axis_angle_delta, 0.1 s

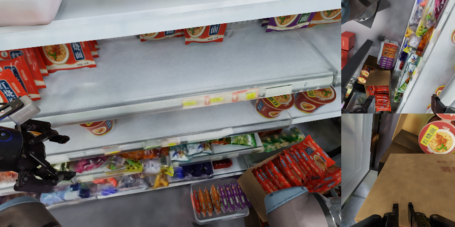R 332 -812 -557, 60 11 -79, -40 90 -17, 17. L 212 255 102, 23 -44 -87, 89 46 0, 87. Camera 73 1 511, 54 7 -84, 6 -100 -4

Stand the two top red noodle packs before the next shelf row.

right position: -2.4 3.0 6.2; rotation: -0.94 -0.24 -0.24 2.5; gripper: 5.7
left position: 0.0 0.0 0.0; gripper: 8.8
